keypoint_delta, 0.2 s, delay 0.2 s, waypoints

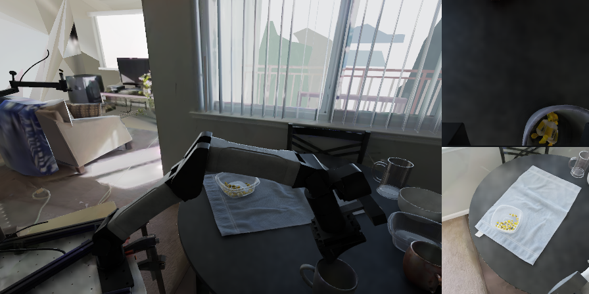R 263 473 414, 48 88 -4, -11 1 -99, 33. Camera 587, 0 40 92, 100 0 0

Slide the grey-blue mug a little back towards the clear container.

R503507500504499492504498501
